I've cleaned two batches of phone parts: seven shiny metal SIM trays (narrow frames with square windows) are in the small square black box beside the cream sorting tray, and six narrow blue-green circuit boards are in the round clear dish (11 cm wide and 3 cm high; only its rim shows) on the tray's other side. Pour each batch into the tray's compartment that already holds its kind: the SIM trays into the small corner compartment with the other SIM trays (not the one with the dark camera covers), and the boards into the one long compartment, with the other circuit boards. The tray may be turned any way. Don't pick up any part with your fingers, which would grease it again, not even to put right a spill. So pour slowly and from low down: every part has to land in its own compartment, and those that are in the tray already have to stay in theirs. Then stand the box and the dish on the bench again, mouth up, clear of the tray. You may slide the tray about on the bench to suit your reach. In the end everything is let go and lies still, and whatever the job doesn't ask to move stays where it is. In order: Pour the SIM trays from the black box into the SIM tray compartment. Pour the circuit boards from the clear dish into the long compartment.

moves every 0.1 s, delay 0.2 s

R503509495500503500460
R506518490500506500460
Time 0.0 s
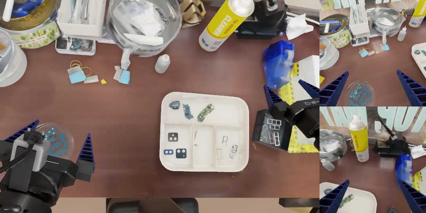C575 R607628290483558580598502519104e621624184 L478630258519559579597499477103e463603140

R506527483499508500460e505500464
R507529480500510500460e509498461
R506529479499509499471
R505528478499508500486
R505527477500509500500e499493463
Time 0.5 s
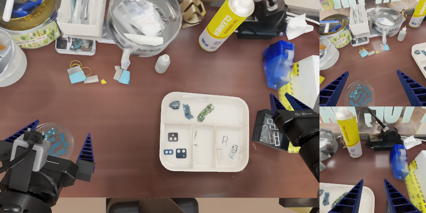C575 R611638283495557582600501505039e621623171 L478630258519559579597499477103e463603140

R506528475499509500500e505491467
R505527474499508500500
R507526474499509500500
R506524475499509500500e497490475
R502515484499505500500e510494488
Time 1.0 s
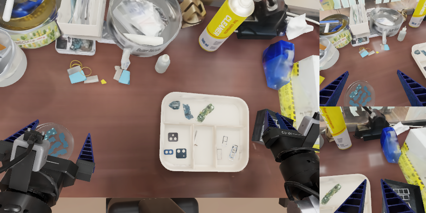C575 R615650272509557582599500489031e619620154 L478630258519559579597499477103e463603140

R501512487499503499500
R504510488500505500500
R503512486499505501500e507495491
R502509489499503500500e516496496
R501508492499502499500
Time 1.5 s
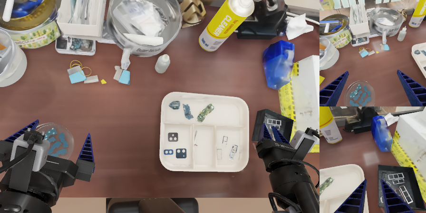C575 R617657264518557580597500477031e617616146 L478630258519559579597499477103e463603140

R501506493
R501505494500502500500e514498500
R501505495e520499503
R499504496500501500500
R500504495
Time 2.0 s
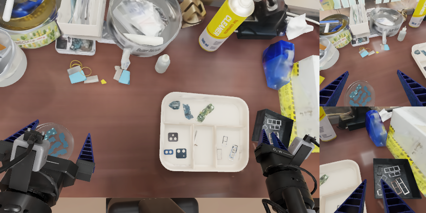C575 R619660260522557579596500473031e622615145 L478630258519559579597499477103e463603140

R501504495e515499503
R501503497e516500505
hold
hold
hold
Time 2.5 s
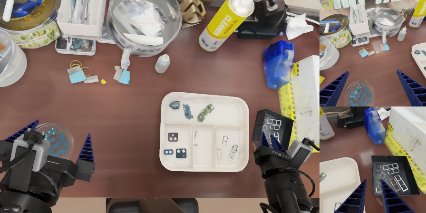C575 R619662259523557579596500472031e628615145 L478630258519559579597499477103e463603140

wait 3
R500504504
R502508508
R504512513500501500500
R504513514e514506521
R503512512e517505521
R502507507
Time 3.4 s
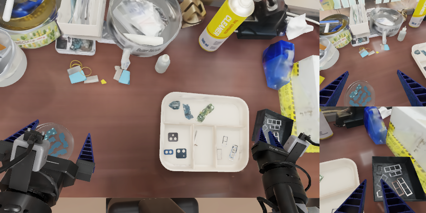C575 R620665262523557579596500471031e629616149 L478630258519559579597499477103e463603140

R500506505
R501506506
R502506506e508501511
R502505505e510501510
R501505504
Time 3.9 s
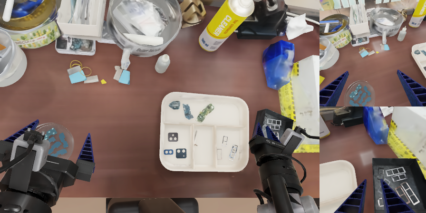C575 R621669266524557579596500471031e633617155 L478630258519559579597499477103e463603140

R500505503
R501504503
R501504504
R501502503500500500468
R501501501500500500468e504500504
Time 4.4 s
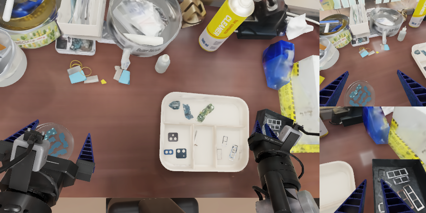C575 R621671268524557579596500471031e635618158 L478630258519559579597499477103e463603140

R501500500500501500482e504499503
hold
hold
hold
hold
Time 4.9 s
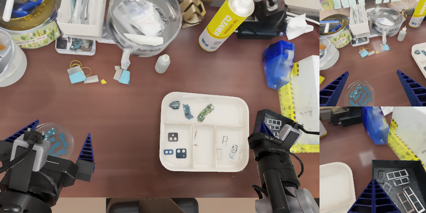C575 R622671269524557579596500471002e636618159 L478630258519559579597499477103e463603140

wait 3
R500493500
R500485500
R500472501501499500498
R501464501
R502475501
R501490502
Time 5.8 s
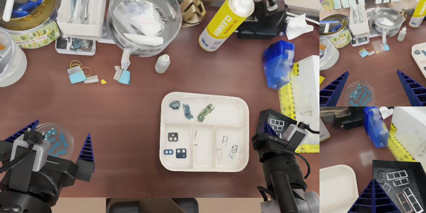C575 R621665268524558578596500471002e637617159 L478630258519559579597499477103e463603140

R501498501
R502498501
R501498501
R501498501
R501499501
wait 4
R495499500500495500498
R489499500499491500498
R481499498499486500498
R474498498500483500498
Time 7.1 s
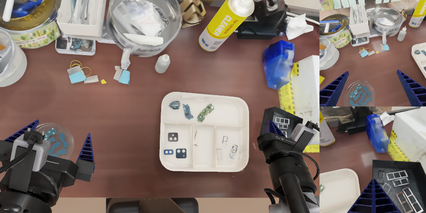C575 R620660269520557580597500476002e641616159 L478630258519559579597499477103e463603140

R474498496500481500498
R474499494499480500498
R476498493499481501498
R474497493498481502498
R475494491496482503498
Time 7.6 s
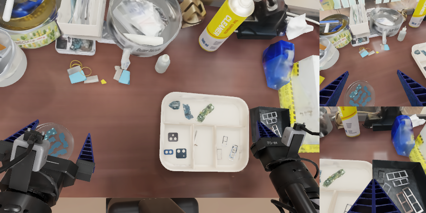C575 R608659267494558582600500508002e653609162 L478630258519559579597499477103e463603140

R476491490494483504498
R476489489491484505498
R477487489488486505498
R479485488486489505498
R481484487485491505498e511481534
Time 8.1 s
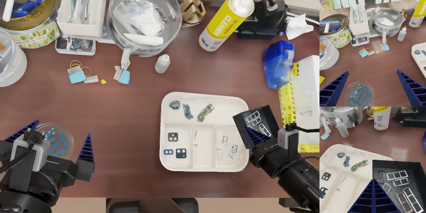C575 R596656262466565567592511537002e667598174 L478630258519559579597499477103e463603140

R483485486484495505498e505487530
R484485487484498505498
R485487485483501505498
R487488485483503505498
R489490485483505505498
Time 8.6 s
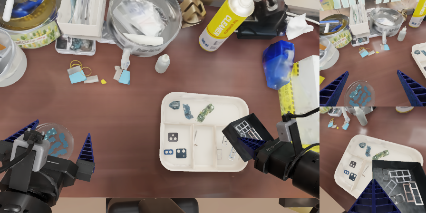C575 R586649254452578541586532539002e672590190 L478630258519559579597499477103e463603140

R490491485484506506498
R490493483484507507498
R491495481483508507498
R492497481484507506498
R493498482486505506498
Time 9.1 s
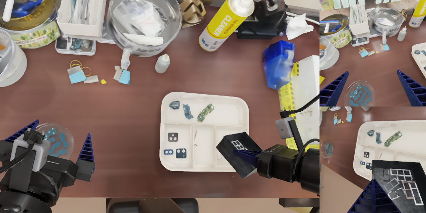C575 R580644244446581522584551518002e671589197 L478630258519559579597499477103e463603140

R494499486490503505498
R496501488492502504498e498507494
R497501488493501503498
R498501489494500502498
R498501492495500502498
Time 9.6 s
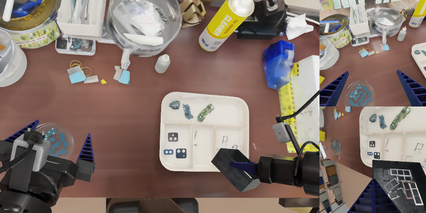C575 R577643237440579510580560502002e671590195 L478630258519559579597499477103e463603140

R498501493495501502498
R498501493496501502498
R498501493496500502498
R498501492496500502498
R499501494497500502498
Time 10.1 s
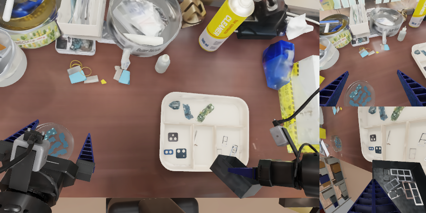C575 R576644234438578504578563497002e671591194 L478630258519559579597499477103e463603140

R499500496
hold
hold
hold
hold
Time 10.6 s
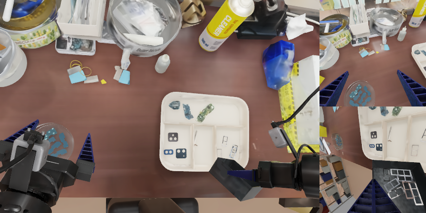C575 R576644232436577502577564496002e671591194 L478630258519559579597499477103e463603140

hold
hold
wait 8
R499500504498504501498
R498500508496507501498
R498500514493511503498
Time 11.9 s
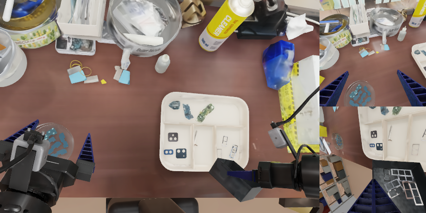C575 R576644232436577502576564494002e670592193 L478630258519559579597499477103e463603140

R498499518492514505498
R500501520491516507498
R501502518491516507498
R504503518491516507498
R505502518492515508498
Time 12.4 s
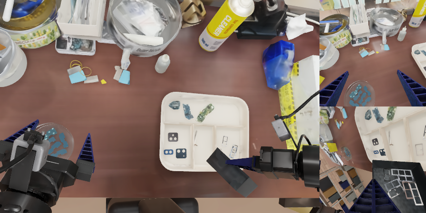C575 R574643240430571507566568468002e669594191 L478630258519559579597499477103e463603140

R508503517492514509498
R509503515492513509498
R510504514494512508498
R509503512495511507498
R509502510495510507498
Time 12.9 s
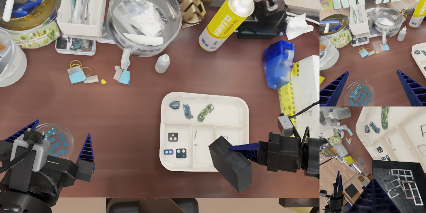C575 R577644248423561516544570444002e668598185 L478630258519559579597499477103e463603140

R509500509495509508498e493509487
R510500509496508508498e493509487
R510500508496508508498
R511501507496508508498
R511502507496507508498
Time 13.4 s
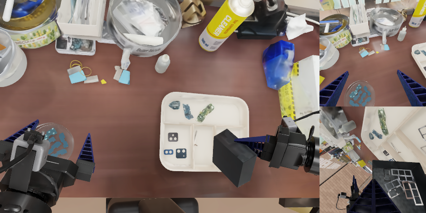C575 R582644253418551525523570432002e665601178 L478630258519559579597499477103e463603140

R513502507496506508498
R514502506497506508498
R515502506497506508498
R515503505496506509498
R514503505497505509498
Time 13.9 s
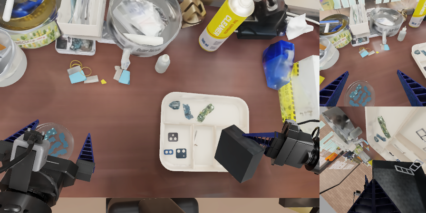C575 R588644256414540532504568427002e662605174 L478630258519559579597499477103e463603140

R513503503497504508498
R512503503497504508498
R510503503498503509498
R509503503498502509498
R509503504498502509498
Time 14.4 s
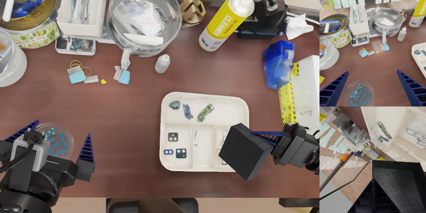C575 R594646258411528537487563423002e658608173 L478630258519559579597499477103e463603140

R510503504497502511498
R509503503497501511498
R506502503498500507498
R507494503498500508498
R509487503498500512498
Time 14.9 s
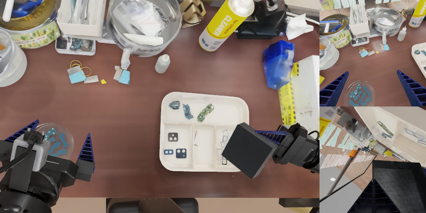C575 R599647259409513539474556421002e654611178 L478630258519559579597499477103e463603140

R506492503499500508498
R501498502
hold
hold
hold
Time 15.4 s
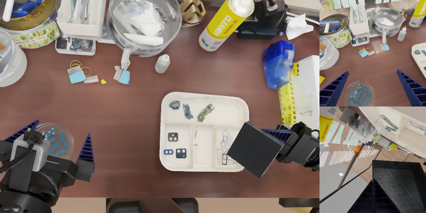C575 R601644260408504539468551420002e653612182 L478630258519559579597499477103e463603140

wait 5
R500497503501502496498
R501494506502504493498
R502493508503507488498
R502493509503509484498
R502491509503509482498
R502491509503508482498
R501492509502507482498
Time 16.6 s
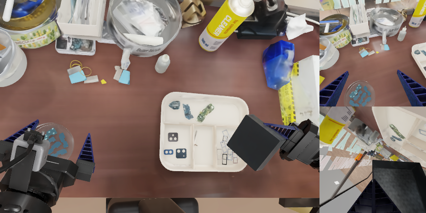C575 R602642264415520549470560425002e657609172 L478630258519559579597499477103e463603140

R502494508501507482498
R501495506501506482498
R501496505501505482498
R501496505500504481498e523470509
R501497504500503481498e519474514
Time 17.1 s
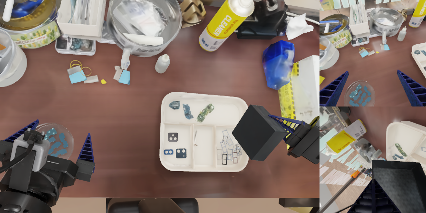C575 R604639270434544561482569430002e666598166 L478630258519559579597499477103e463603140

R501495505500501481498
R501496505500500481498
R502496505500499481498
R502498504499498481498
R502498504500496481498
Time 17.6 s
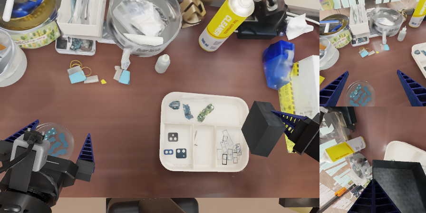C575 R606639273457566562503570428002e674589174 L478630258519559579597499477103e463603140

R502498504500494482498
R503500503500493482498
R504500503501491482498e497499526
R503501502501490483498e497499522
R503502503502490484498
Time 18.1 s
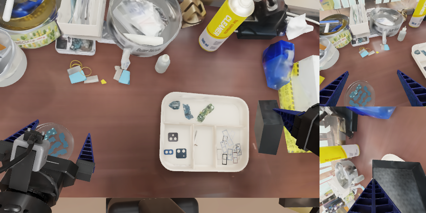C575 R608639274476578558533562429002e674588187 L478630258519559579597499477103e463603140

R505504502503488484498
R506505500503488484498
R507506500503489485498
R506507500504488485498
R507509499505488484498
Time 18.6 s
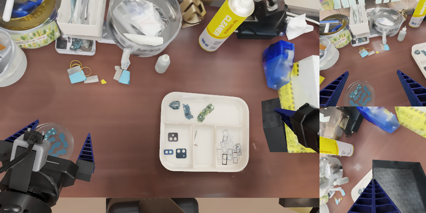C575 R611641274488581557563551441002e673586196 L478630258519559579597499477103e463603140

R506511497505489485498
R507512496505490485498
R508513495506490484498
R507515494507492484498e494516492
R508518492507493484498e492520489
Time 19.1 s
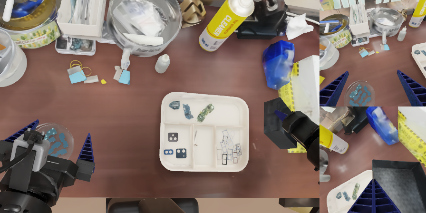C575 R615646274499577564585534460002e672587197 L478630258519559579597499477103e463603140

R508521490507495484498
R510522490508497483498
R509525489508499483498
R510526489508501483498
R507527491504501490498
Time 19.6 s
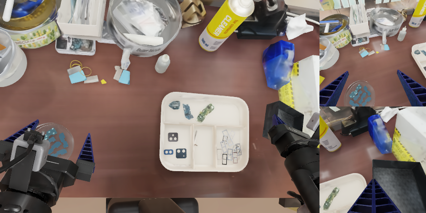C575 R620654272515564576595511472002e667597192 L478630258519559579597499477103e463603140

R504525493500500496498
R504518498
R502511498
R502509499
R501509499
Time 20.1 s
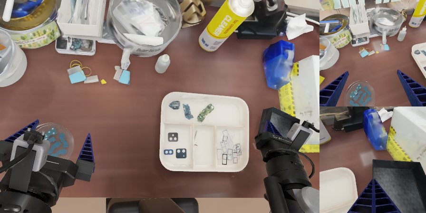C575 R622665269523557579596500472002e662604189 L478630258519559579597499477103e463603140

R501510499
R501508499
R501507500
R501507500
R500507499e496504495
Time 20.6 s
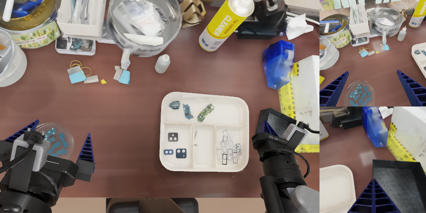C575 R622668269523557578596500471002e661605188 L478630258519559579597499477103e463603140

R500506499e497504494
R502504499
R502503500
R502502499
R501502499
